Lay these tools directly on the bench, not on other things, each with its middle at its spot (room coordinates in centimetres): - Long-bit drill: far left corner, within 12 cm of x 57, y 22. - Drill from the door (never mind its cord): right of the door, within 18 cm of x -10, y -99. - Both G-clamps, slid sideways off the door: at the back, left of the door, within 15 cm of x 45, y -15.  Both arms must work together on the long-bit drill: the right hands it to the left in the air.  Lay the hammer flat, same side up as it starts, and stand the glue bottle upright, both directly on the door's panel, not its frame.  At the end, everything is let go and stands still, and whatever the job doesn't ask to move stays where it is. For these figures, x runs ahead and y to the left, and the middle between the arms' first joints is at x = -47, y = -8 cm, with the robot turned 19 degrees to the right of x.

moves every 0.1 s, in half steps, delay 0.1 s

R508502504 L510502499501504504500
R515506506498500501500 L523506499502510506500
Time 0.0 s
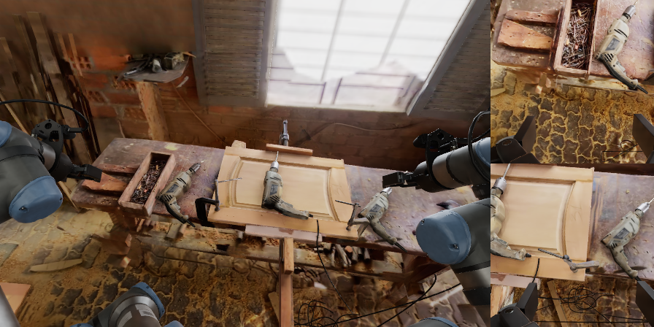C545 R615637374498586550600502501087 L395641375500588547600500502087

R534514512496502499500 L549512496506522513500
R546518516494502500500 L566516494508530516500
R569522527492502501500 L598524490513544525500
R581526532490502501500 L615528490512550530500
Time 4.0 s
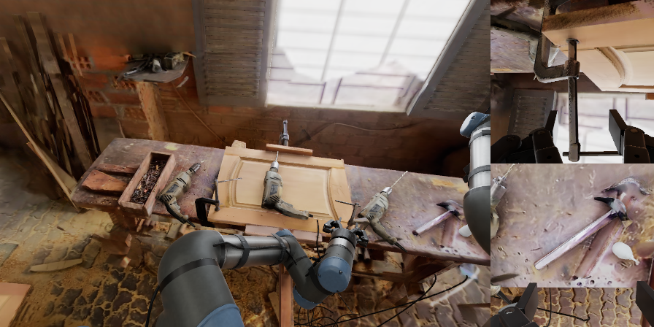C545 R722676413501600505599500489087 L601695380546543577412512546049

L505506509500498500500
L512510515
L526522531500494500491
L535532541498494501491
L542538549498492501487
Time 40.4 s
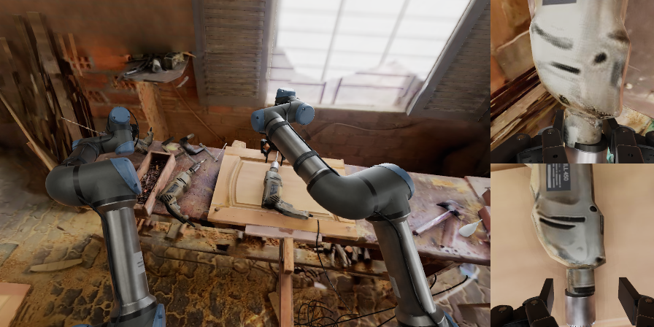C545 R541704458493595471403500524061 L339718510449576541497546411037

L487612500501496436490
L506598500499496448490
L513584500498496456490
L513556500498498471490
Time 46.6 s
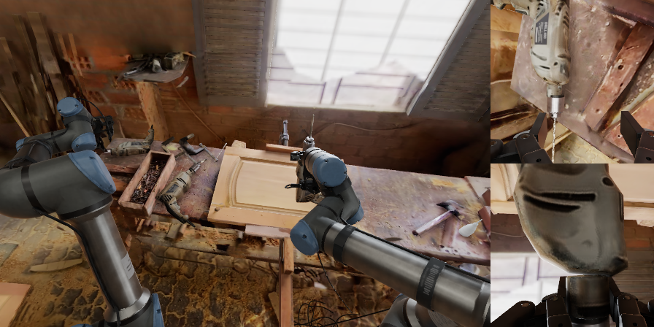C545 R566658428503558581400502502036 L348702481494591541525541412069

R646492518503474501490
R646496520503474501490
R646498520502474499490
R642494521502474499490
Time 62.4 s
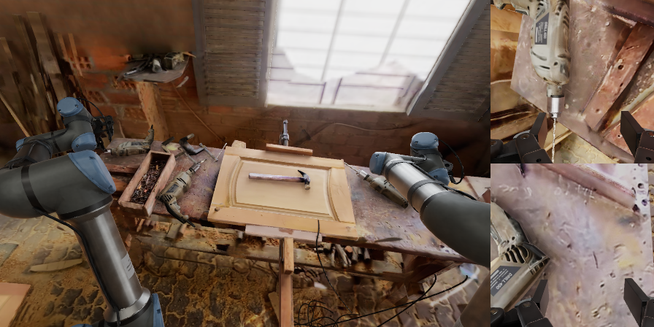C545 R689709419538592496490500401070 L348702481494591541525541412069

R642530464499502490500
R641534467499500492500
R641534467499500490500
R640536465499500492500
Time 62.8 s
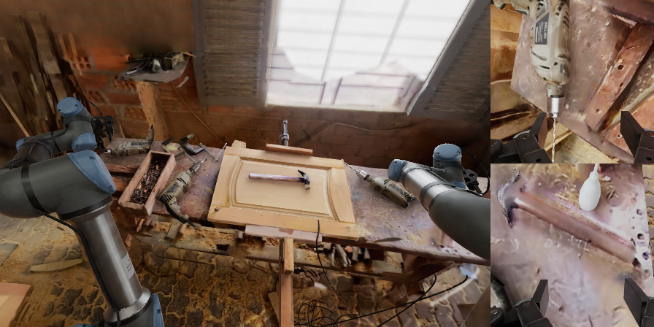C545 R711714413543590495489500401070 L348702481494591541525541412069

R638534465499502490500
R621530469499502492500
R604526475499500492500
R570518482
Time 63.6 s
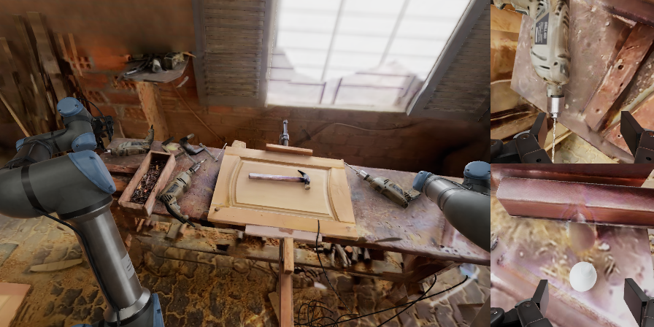C545 R746722404550587495489500401070 L348702481494591541525541412069

hold
R504514499
R508526499
R512540498
R513546495
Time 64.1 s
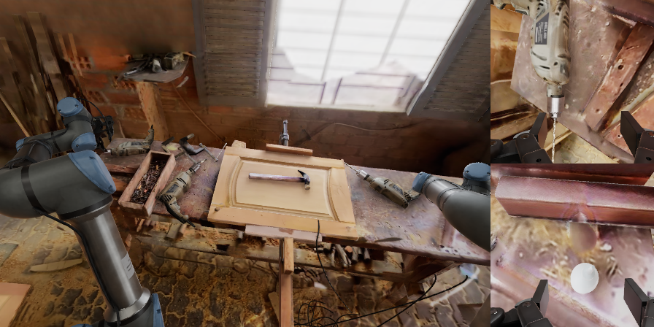C545 R747724405550587495489501401070 L348702481494591541525541412069

R515548495
R513548495
R513544495
R511542496
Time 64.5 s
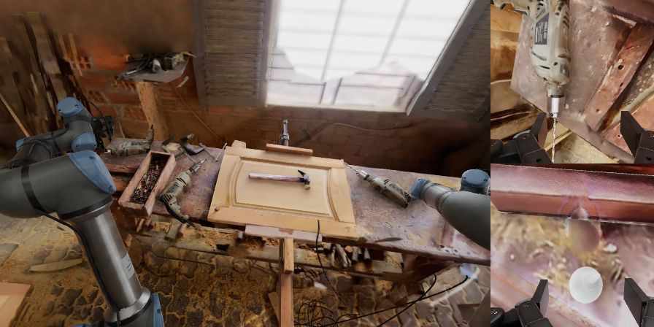C545 R750733404550587495489500401070 L348702481494591541525541412069

R511538496
R510536499
R508524499
R506516500
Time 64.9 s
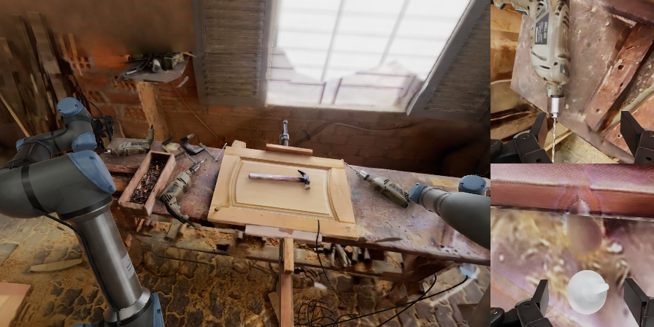C545 R751739404550587495489500401070 L348702481494591541525541412069

R503504501500502500460
R500500500500502500460
R500498500500500500460
R497498499500500500460
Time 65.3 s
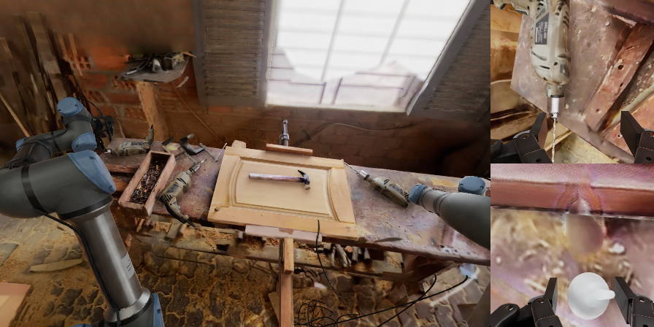C545 R752741404550587494488500401046 L348702481494591541525541412069

R498498501500500500462
R497500499500500500464
R500498500498500501464
R500498500498500501464
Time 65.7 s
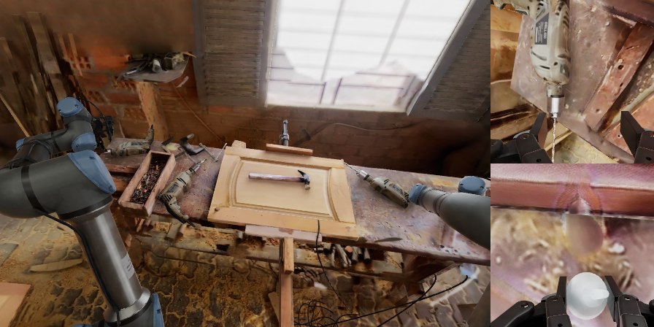C545 R752741404550587494488500401037 L348702481494591541525541412069

R499486498
R498474501
R494440500
R491416503
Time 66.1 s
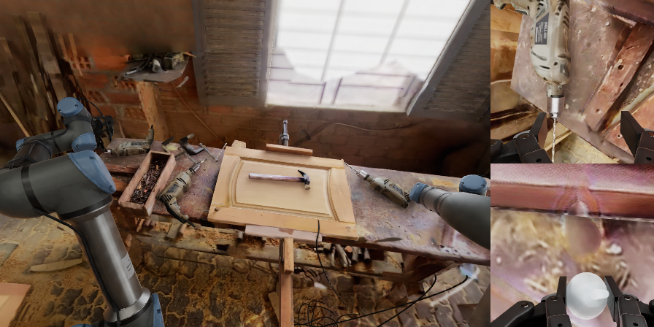C545 R752739403549587493488499401036 L348702481494591541525541412069

R456406509501496497490
R424410513
R385424516502494499490
R374432516500494500490
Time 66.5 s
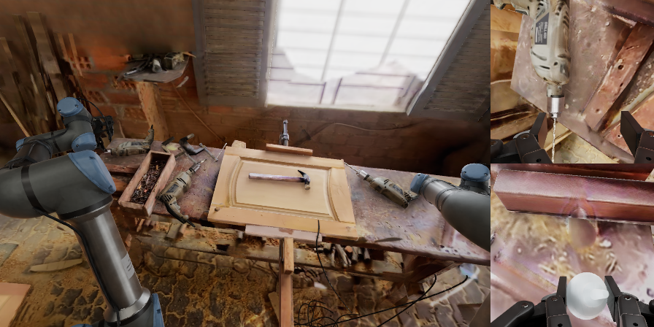C545 R746725404550586495489500401036 L348702481494591541525541412069

R362442518500492500490
R363444519499492498490
R358452519500492500490
R358458519500492500490
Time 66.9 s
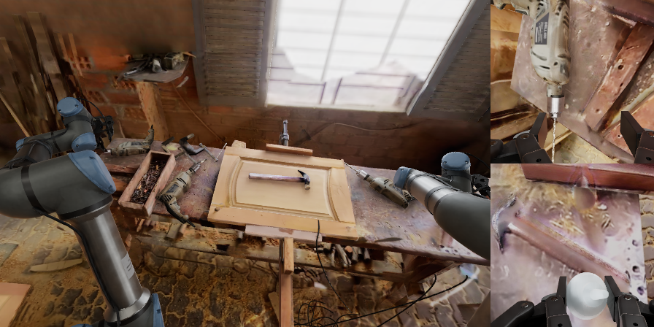C545 R719713408550586497494500400036 L348702481494591541525541412069

R356470518500492500490
R355476520500492500490
R352484519500492500490
R352486519500490500490
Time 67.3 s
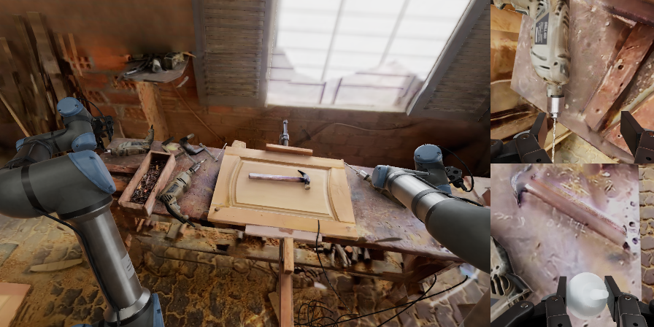C545 R693708412550587499499500400036 L348702481494591541525541412069

R352490517500490500490
R352490519500490500490
R352490519500492500490
R352488519500490500490
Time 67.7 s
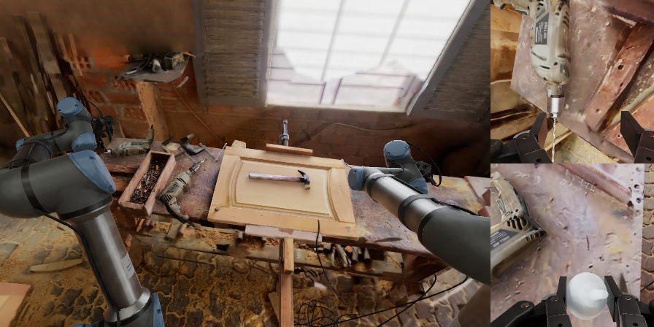C545 R670707415550587502504500400036 L348702481494591541525541412069

R352488519500490500490
R352488519500490500490
R350490518500490500490
R350488520502490499490
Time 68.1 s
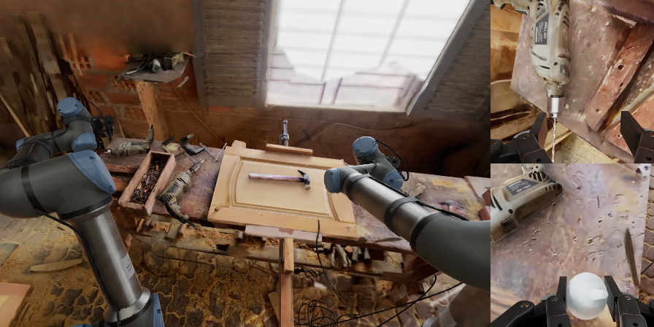C545 R640705419550587505511499401036 L348702481494591541525541412069

R350488520502490499490
R351488521502492499490
R351490521500490500490
R352490519500490500490
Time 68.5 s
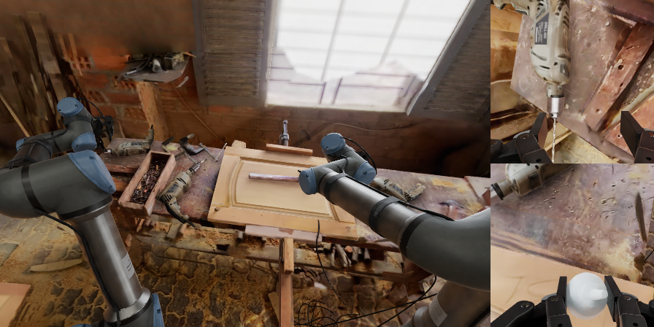C545 R617703422550586508516500401036 L348702481494591541525541412069

R352494519500490500490
R354500518500492500490
R355516520
R356526518
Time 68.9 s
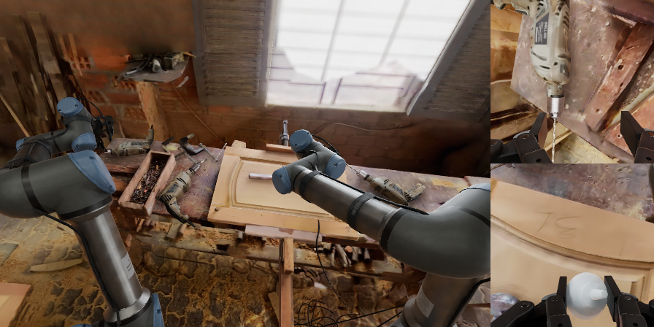C545 R590702426549586511522500402036 L348702481494591541525541412069

R370542517
R382548515
R427558508
R459560503
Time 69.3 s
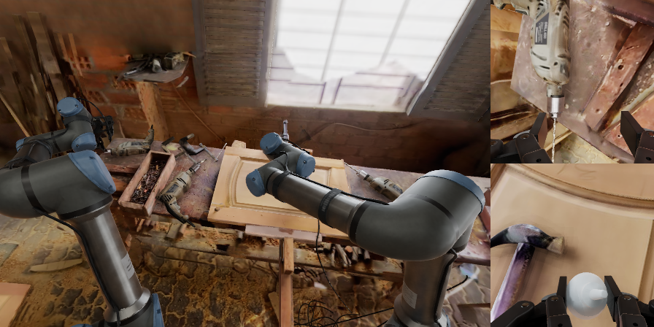C545 R565710429549586511522500403036 L348702481494591541525541412069

R491548499
R496536499
R499518498
R499510498
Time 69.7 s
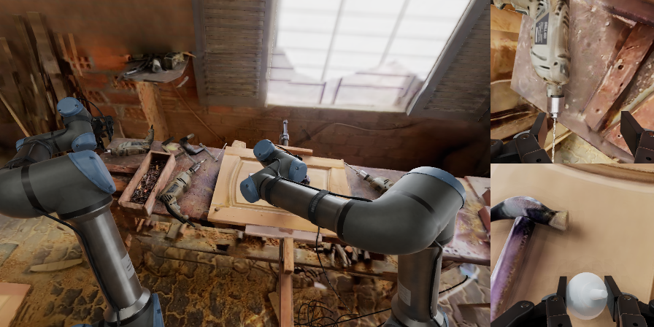C545 R562717430549587512522500403036 L348702481494591541525541412069

R499504498
R501504497
R501504497
R501504497
R499504496
R501504496
R501502496497498499525
R499502496497498499525
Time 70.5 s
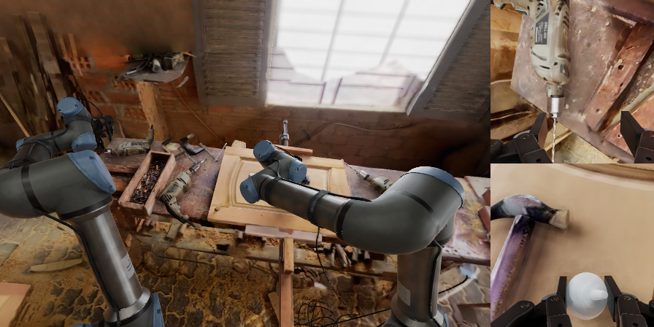C545 R562718430549587512522501403036 L348702481494591541525541412069

R499502496497498499525
R497502499500500500521
R497490499500500500508
R495482498
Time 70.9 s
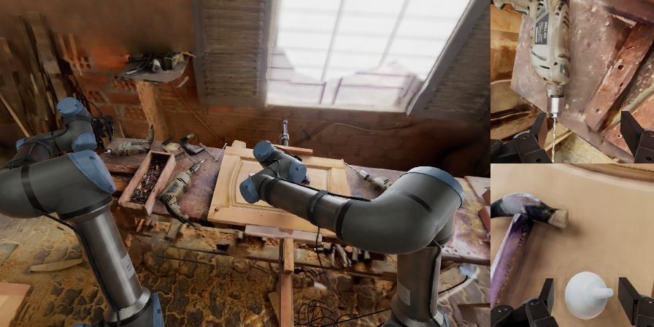C545 R562718429549586511523500403061 L348702481494591541525541412069

R488456496
R482438496
R473408495
R470394493
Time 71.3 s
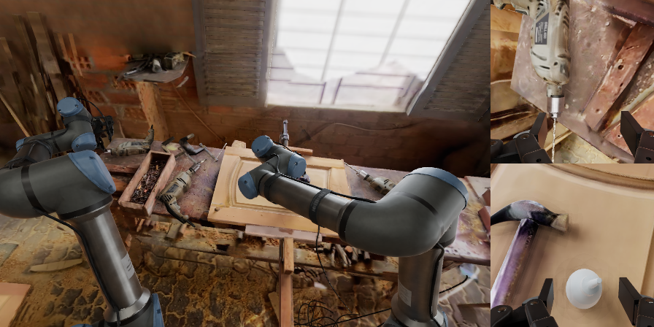C545 R560712429549586511523499403062 L348702481494591541525541412069

R470382491503500501506
R472382493501500502506
R477398493500500500508
R482412496
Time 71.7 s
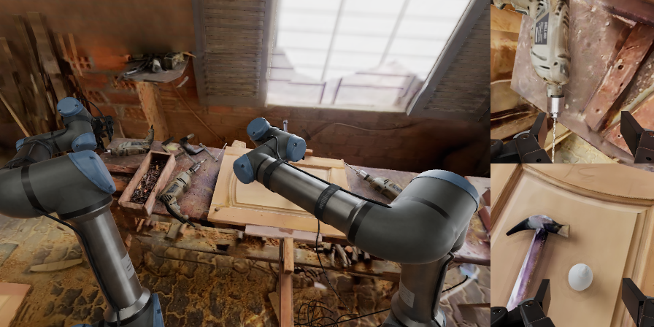C545 R555693428549586512523500403067 L348702481494591541525541412069

R488442496
R490456497
R495478498
R497488499
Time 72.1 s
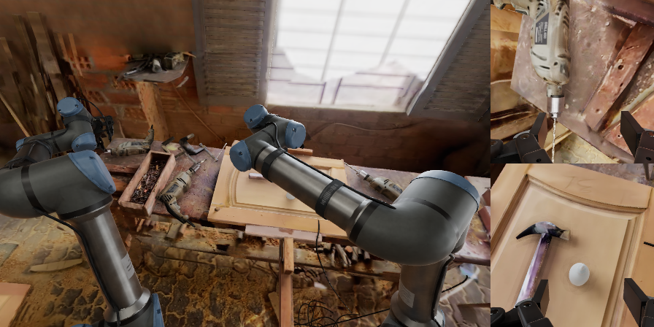C545 R553681427549586511523499403070 L348702481494591541525541412069

R499496498
hold
hold
hold
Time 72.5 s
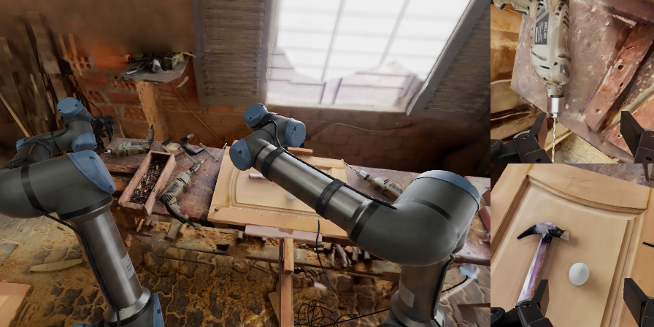C545 R552679427549586511523499403070 L348702481494591541525541412069

hold
hold
hold
hold
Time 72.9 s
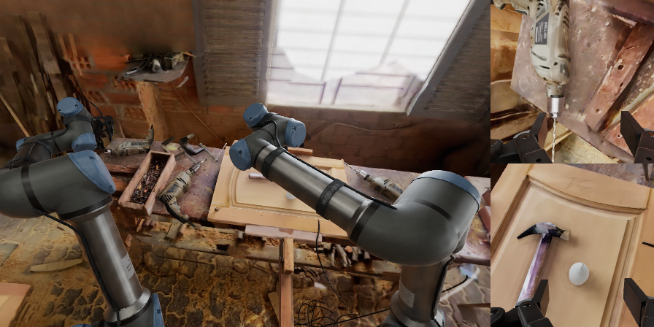C545 R552679427549586511523499403070 L348702481494591541525541412069

hold
hold
hold
hold
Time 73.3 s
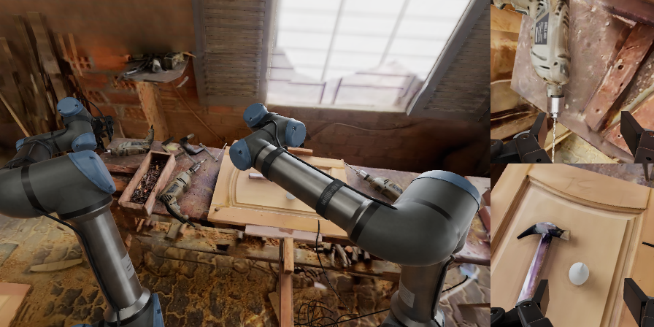C545 R552679427549586511523499403070 L348702481494591541525541412069

hold
hold
hold
hold
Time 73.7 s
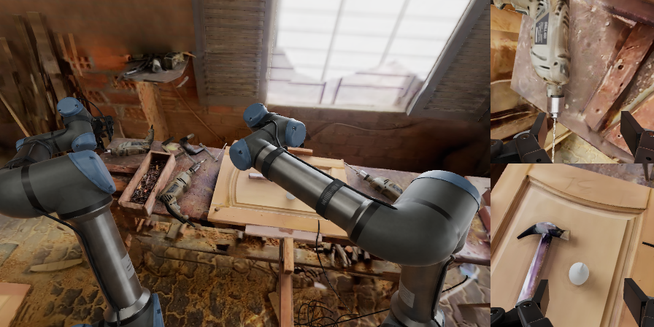C545 R552679427549586511523499403070 L348702481494591541525541412069

done
